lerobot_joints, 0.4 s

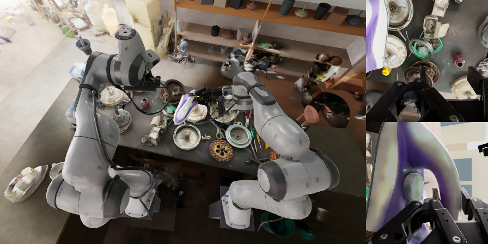R joints 4 -13 10 -133 85 106 -20, 448 40 437, -1 97 -25, 11 25 96, 32. L joints -1 -32 -4 -118 -3 96 -6, 411 253 517, 18 -3 -98, -4 100 -4, 60. Camera -139 45 1180, 50 3 -87, 9 -100 2
{"right_j1.pos": 3.8, "right_j2.pos": -13.1, "right_j3.pos": 9.8, "right_j4.pos": -133.0, "right_j5.pos": 85.1, "right_j6.pos": 106.4, "right_j7.pos": -20.0, "right_grip.pos": 36, "left_j1.pos": -1.1, "left_j2.pos": -32.4, "left_j3.pos": -3.8, "left_j4.pos": -117.6, "left_j5.pos": -2.9, "left_j6.pos": 95.6, "left_j7.pos": -6.1, "left_grip.pos": 69}

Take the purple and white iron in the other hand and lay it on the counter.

{"right_j1.pos": 6.7, "right_j2.pos": -5.0, "right_j3.pos": 13.0, "right_j4.pos": -124.1, "right_j5.pos": 85.8, "right_j6.pos": 107.3, "right_j7.pos": -19.0, "right_grip.pos": 0, "left_j1.pos": -4.6, "left_j2.pos": -31.6, "left_j3.pos": -7.9, "left_j4.pos": -117.0, "left_j5.pos": -3.1, "left_j6.pos": 98.1, "left_j7.pos": -4.6, "left_grip.pos": 69}
